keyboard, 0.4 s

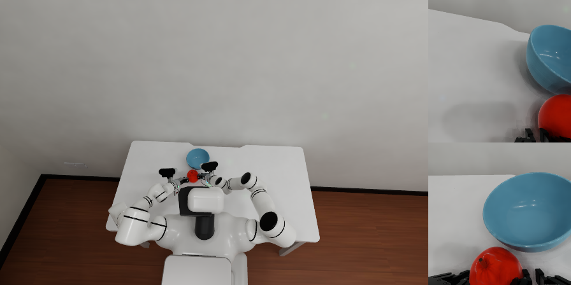R -105 1309 644, -42 74 53, 90 27 33, 14. L -202 1319 623, 26 76 60, 96 -26 -8, 14. Camera 1344, -1 83 56, 100 2 0

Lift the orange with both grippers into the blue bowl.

R> r23 s4 e1 z4 L> a3 r23 s4 e1 z3
